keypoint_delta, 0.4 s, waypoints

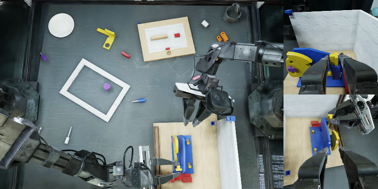R 139 685 59, -24 55 -80, -96 -23 13, 18. L 103 745 -72, 99 8 7, 7 -1 -100, 18. Camera 857, 0 98 20, 100 0 0

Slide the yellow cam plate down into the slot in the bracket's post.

R499500500505501500496499501 L503500499502498489500498512
